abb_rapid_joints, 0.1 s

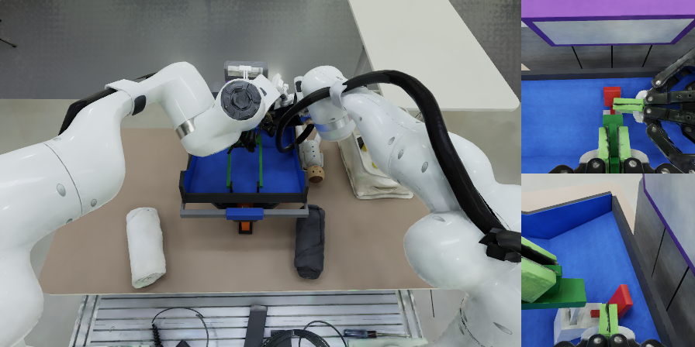R joints 26 20 -4 -100 75 131 -103, 642 -3 195, 17 85 -50, 98 -20 -1, 0. L joints -8 9 -32 -103 40 135 -61, 601 14 257, 62 -1 -79, -1 -100 0, 9. Camera 0 2 897, 55 -3 -83, -2 -100 3
T_ROB_R: MoveAbsJ [26.3,19.9,-4.3,-99.8,74.6,131.1,-102.9], vmax, fine, tool0;
T_ROB_R: g_MoveTo 0.0;
T_ROB_L: MoveAbsJ [-7.7,8.6,-32.1,-103.3,40.2,135.2,-61.3], vmax, fine, tool0;
T_ROB_L: g_MoveTo 9.1;

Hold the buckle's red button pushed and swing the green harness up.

T_ROB_R: MoveAbsJ [26.4,20.3,-4.3,-99.3,74.7,131.6,-102.8], vmax, fine, tool0;
T_ROB_R: g_MoveTo 0.4;
T_ROB_L: MoveAbsJ [-7.8,8.0,-32.2,-103.3,40.2,134.9,-61.4], vmax, fine, tool0;
T_ROB_L: g_MoveTo 0.1;
